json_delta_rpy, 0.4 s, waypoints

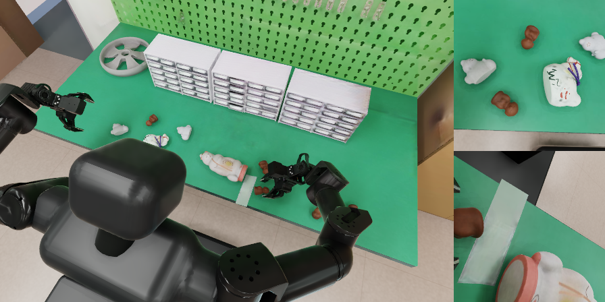R 415 -201 35, -25 59 -77, 91 41 1, 61. L 349 514 229, 35 -20 -91, -94 -9 -34, 107. Camera -16 -218 1040, 46 20 -87, 39 -92 0

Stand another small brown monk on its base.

{"right": {"position": {"x": -7.2, "y": 11.8, "z": -15.0}, "rotation": {"roll": 0.0, "pitch": 0.5, "yaw": 0.1}, "grip": 0.54}, "left": {"position": {"x": 0.0, "y": 0.0, "z": -0.1}}}
